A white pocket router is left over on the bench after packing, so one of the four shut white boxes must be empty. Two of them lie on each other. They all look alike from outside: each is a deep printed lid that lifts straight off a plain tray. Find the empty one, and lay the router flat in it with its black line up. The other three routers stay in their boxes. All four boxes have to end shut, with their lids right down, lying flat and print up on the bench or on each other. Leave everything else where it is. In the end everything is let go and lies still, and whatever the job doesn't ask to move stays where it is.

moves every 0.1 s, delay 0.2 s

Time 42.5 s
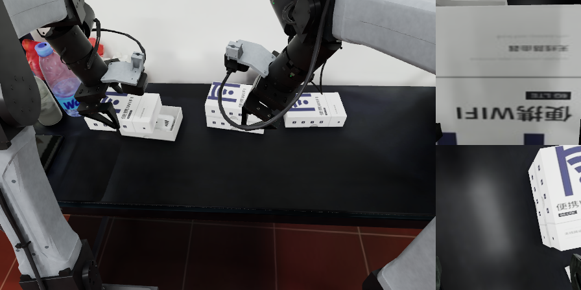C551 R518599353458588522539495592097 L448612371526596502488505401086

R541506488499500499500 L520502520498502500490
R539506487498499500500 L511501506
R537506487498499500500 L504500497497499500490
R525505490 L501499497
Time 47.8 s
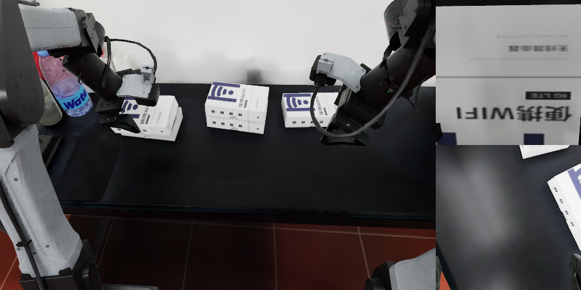C551 R550601346463590524545494589097 L453622375540591514486522403086

L501499502
L501499501
hold
hold
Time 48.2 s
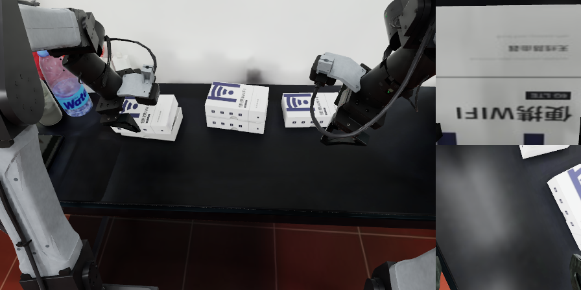C551 R550601346463590524545494589097 L453621375540590515486522403086

hold
L504500502
L506500503500500501490
L507501505
L506501505499500501490
L504502505498500502490
L504503504
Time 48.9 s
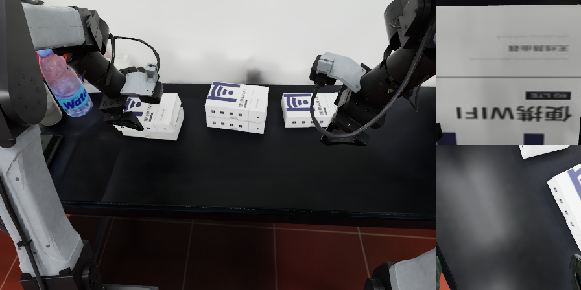C551 R550601346463590524545494589097 L456621377540590515486523404086

L504503502497499502490
L503503500497499503490
L503503500496499503490
L502504500496500504490
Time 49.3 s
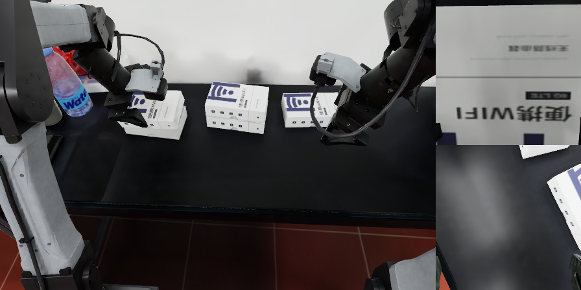C551 R550601346463590524545494589097 L457621379539591515486522403086

L502504500495500504490
L501504499495499505490
L501504499495499505490
L501504498495499505490
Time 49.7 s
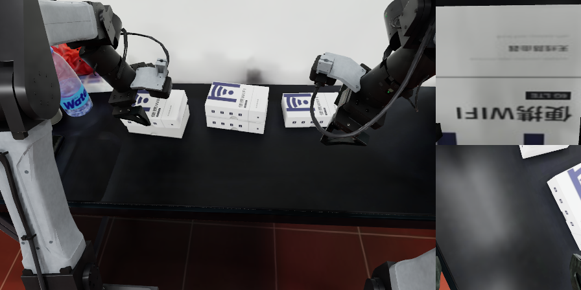C551 R550601346463590524545494589097 L459622380537592512485519403086

L500505498494499506490
L500505498493499506490
L499506498492500506490
L499506497492500506490
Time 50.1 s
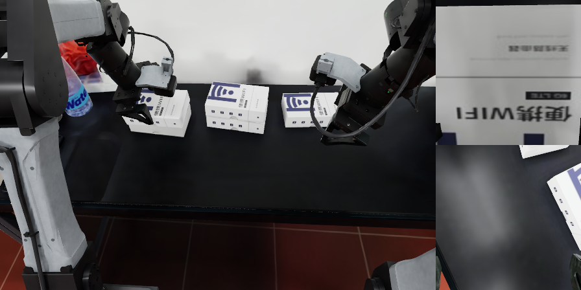C551 R550601346463590524545494589097 L460622381533594509485515402086

L498506496492500506490
L498506496492499506490
L497506496493499505490
L497507496493500505490
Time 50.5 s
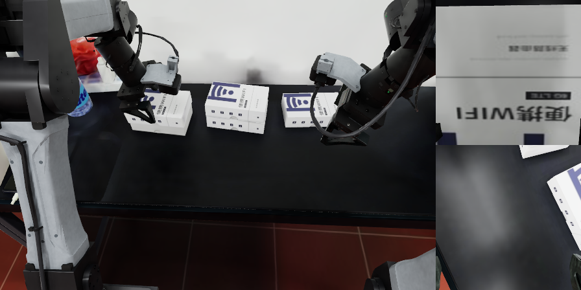C551 R550601346463590524545494589097 L461623383530595504484509402086

L497507495495500504490
L497508496496500503490
L496506495497500503490
L496506495497500503490
